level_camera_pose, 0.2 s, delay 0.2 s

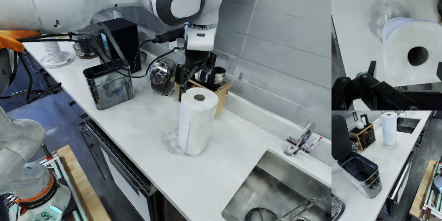R 94 359 515, 1 100 5, 79 -4 61, 88. Camera 698, 0 68 74, 100 0 0
R524590379501600505579496561088

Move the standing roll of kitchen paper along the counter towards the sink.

R523588376500600501581500559087
